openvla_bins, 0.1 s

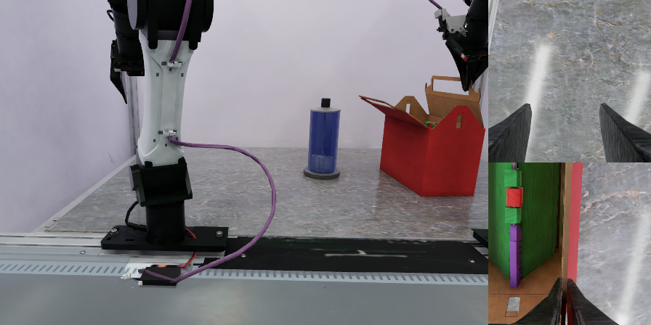R 503 -180 836, 7 68 73, 99 -12 2, 2. L -235 -148 809, -14 58 80, 98 -5 21, 44. Camera 300, 0 -96 -26

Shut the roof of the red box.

125 131 129 128 127 130 0 128 128 128 128 128 128 131
